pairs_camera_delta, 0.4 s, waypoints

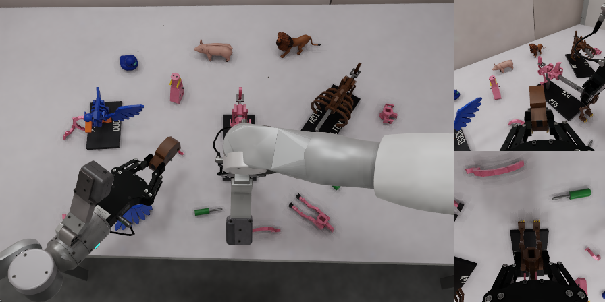R 28 46 813, 1 22 98, -100 0 1, 28. L -131 25 743, 56 -62 55, 82 52 -24, 21. Camera 848, -1 -41 -91

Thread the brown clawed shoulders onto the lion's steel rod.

R: position x=-1 y=+23 z=-11 rotation rx=+0.1 ry=+0.3 rz=-0.1 grip=-28 | L: position x=+0 y=+0 z=+0 rotation rx=-0.1 ry=+0.0 rz=+0.0 grip=-21
